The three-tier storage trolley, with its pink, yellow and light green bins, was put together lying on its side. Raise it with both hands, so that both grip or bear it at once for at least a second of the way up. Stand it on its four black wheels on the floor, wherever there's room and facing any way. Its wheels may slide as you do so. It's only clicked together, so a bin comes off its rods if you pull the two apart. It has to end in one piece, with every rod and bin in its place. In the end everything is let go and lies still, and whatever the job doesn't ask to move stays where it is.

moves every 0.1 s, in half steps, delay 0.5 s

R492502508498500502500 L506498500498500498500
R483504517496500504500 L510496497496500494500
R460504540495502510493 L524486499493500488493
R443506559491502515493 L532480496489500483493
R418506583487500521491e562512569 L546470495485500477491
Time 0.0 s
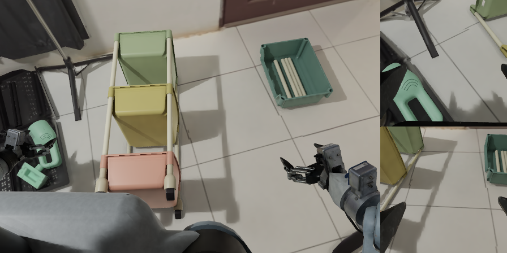C562 R564679326471558576593500536102e551629187 L367716360521557580596503472101e358659211

R407508597485502523495e573512590 L552466493483500475495
R397512602483500523493 L558458493484500473494e483498515
R396512604485500523495 L556458491482498473495e421458516
R400508608485502523494e583476634 L555464489481500475493
R401516602483502523500e572472642 L559474479481504477495
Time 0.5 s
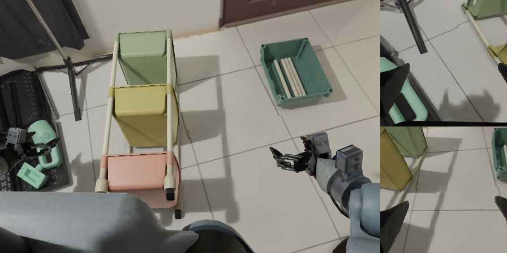C562 R554681338466560572594514532095e558632196 L374714357529562573596488473095e356658212

R403520601483502521494 L561476477481502475493
R404520603483502521495 L561474481479502475495e430444536
R402514610485502521493e502516650 L561476483479502475494e440452541
R406514609483502521495e488516647 L559474489483502475500
R406518607483504523494 L562478491483500475493
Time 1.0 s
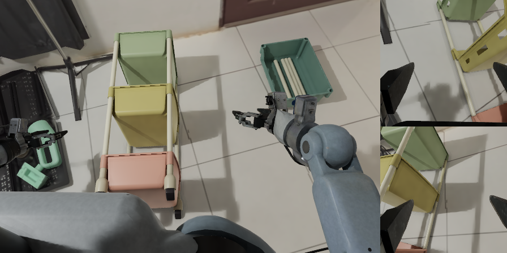C562 R528683364454561565588539526086e574633226 L388704355544563564589459479086e343651218

R404518607483504523500 L562478495480500473495e474484543
R409524599483504523494e449518623 L560484497480502473493e475486547
R419524595485504519495 L554494501483500477495
R438526576487504515494 L546500503485500481493
R449520559489504515500 L540498504487500483495e486492537
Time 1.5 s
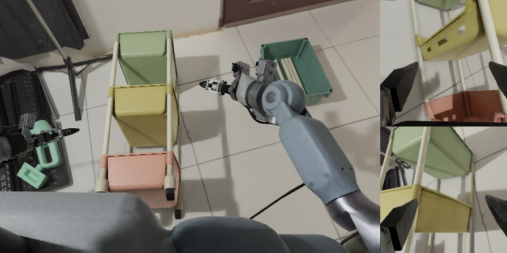C562 R502688391443560557578560515077e574638261 L404697351560561552575435490078e331643227

R474516539492504508494 L522502507491500490493e476476535
R481512525496502504495e494482534 L514506503496500496495
R493506510e505478520 L508502502
R502506502 Le492490508
R504504500 Le490488509
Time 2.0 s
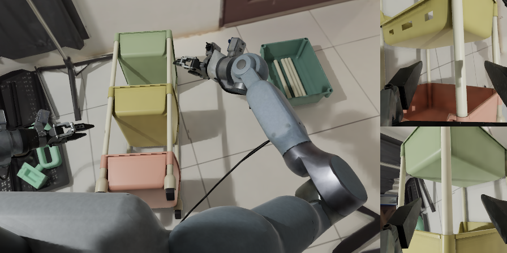C562 R482693411434555551566575504069e562643285 L418694351573553543559419501069e328642235

hold
hold
hold
hold
hold
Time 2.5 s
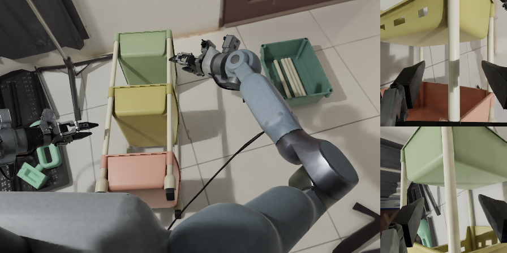C562 R479695414433555550565576502065e559642291 L419694352573553542558419502065e325640239

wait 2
R490508509 L512508505
R479516515 L523516513
R463526522 L537526518e504512538
R457530526e474486543 L545530522e503510548
R457532526498498500490e477480547 L545532518498502500490
R465532526500498498490 L543530520498500500490
R473524520500500500479 L529522516500500500478e504506536
R483518511498500500483 L519514509500500500483e490488535
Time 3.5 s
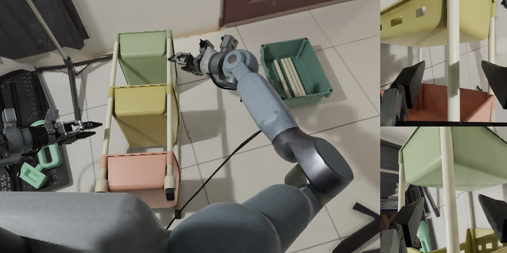C562 R476698417434555551565576502065e557642294 L424697354573553543557418502065e327643242

R494508506500500500460e499484514 L504510504500502502460
R496502500500500500460e505484510 L504504498500502500460
R502504498500500498469 L500502500500500500468
R498498500500500500487 L500502498500500500486
R498498500500498500487 L500502498500500500487
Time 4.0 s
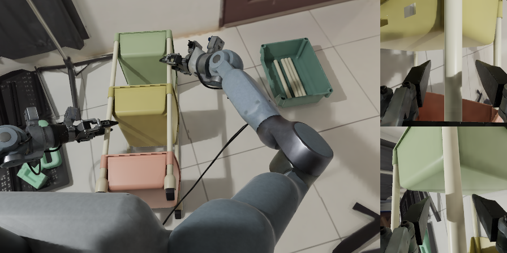C562 R468704422433555550564577502043e551641301 L432703359573553543557418503044e329646251

R498498498500498500487 L500502498500500500487
hold
hold
hold
hold
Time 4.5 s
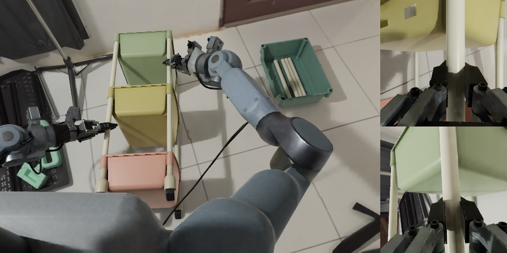C562 R468704423433555550564577502014e551639303 L433703359574552542557418502014e328645252

R498486498 L500492498
R498472496504500500490 L500482496502500502490
R498434494510500501490 L502456496508500502490
R498400492514502503490e547468481 L506432498514500499490e468456502
R497374490522500505490e555464475 L508418498522500499490e466450500
R495364484526498503490 L510418495526502501490
R495362488530498502490 L512424503530502498490
R496358494534500504490 L513428513534502498490
